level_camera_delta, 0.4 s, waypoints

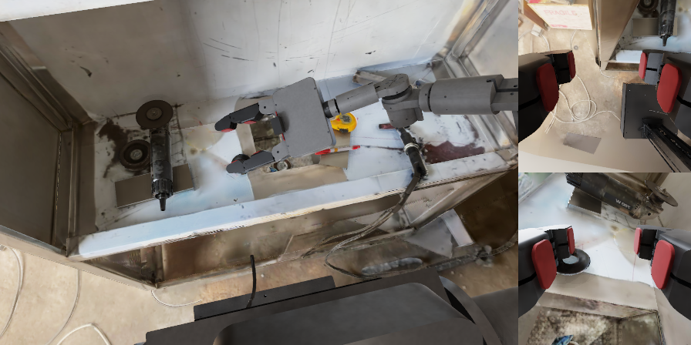R -85 792 453, -87 49 -8, -27 -33 91, 106. L -477 498 97, -2 94 33, 98 -5 20, 106. Camera 840, 0 90 43, 100 0 0

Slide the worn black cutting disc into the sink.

R519502517502502500499 L500500500
